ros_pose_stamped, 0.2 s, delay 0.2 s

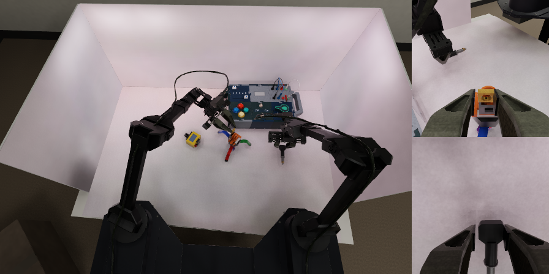R 352 -295 47, -3 -14 -99, -9 -99 14, 29. L 378 -47 160, -54 -76 -37, -81 59 -2, 19. Camera -13 37 922, 42 2 -91, 4 -100 -1
right_pose: {position: {x: 0.3517, y: -0.2953, z: 0.0473}, orientation: {x: 0.997, y: -0.044, z: -0.011, w: 0.069}}
right_gripper: {position: 0.0291}
left_pose: {position: {x: 0.3777, y: -0.0472, z: 0.1603}, orientation: {x: 0.369, y: -0.741, z: 0.262, w: 0.496}}
left_gripper: {position: 0.0188}

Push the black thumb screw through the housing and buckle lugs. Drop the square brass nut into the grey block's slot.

right_pose: {position: {x: 0.3515, y: -0.2955, z: 0.0472}, orientation: {x: 0.997, y: -0.043, z: -0.012, w: 0.069}}
right_gripper: {position: 0.0176}
left_pose: {position: {x: 0.3748, y: -0.0462, z: 0.1537}, orientation: {x: 0.374, y: -0.738, z: 0.260, w: 0.498}}
left_gripper: {position: 0.0060}
